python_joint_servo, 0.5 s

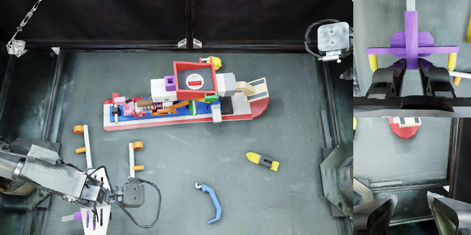R joints -58 -28 17 0 89 -56, 207 -332 286, 19 9 -98, 98 -2 19, 39. L joints -14 -9 40 -11 54 -18, -101 203 84, -17 -5 -98, 97 16 -17, 17. Camera -127 -7 849, 35 5 -94, 3 -100 -4
right.servo_j([-1.005, -0.494, 0.291, 0.002, 1.552, -0.979])
right.gripper.move(0.039)
left.servo_j([-0.249, -0.152, 0.697, -0.185, 0.941, -0.317])
left.gripper.move(0.017)

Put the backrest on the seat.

left.servo_j([-0.011, -0.179, 0.661, -0.608, 0.867, 0.241])
left.gripper.move(0.000)
